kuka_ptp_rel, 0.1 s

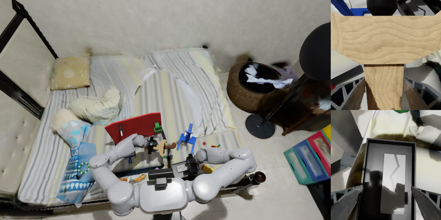R joints -4 -24 -51 -107 21 3 25, 239 -207 132, -2 41 -91, 98 20 7, 63. L joints 30 -50 3 -84 -19 9 -40, 409 30 175, 6 -56 -83, -95 21 -21, 44. Camera -106 -20 1524, 55 -4 -84, -10 -99 -2

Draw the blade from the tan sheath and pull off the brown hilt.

R: PTP_REL {A1 1.23, A2 0.07, A3 0.07, A4 -3.46, A5 -1.08, A6 4.64, A7 0.00}
R: GRIP(64.4)
L: PTP_REL {A1 -0.90, A2 -1.06, A3 1.05, A4 -0.21, A5 1.67, A6 2.12, A7 -0.94}
L: GRIP(0.0)
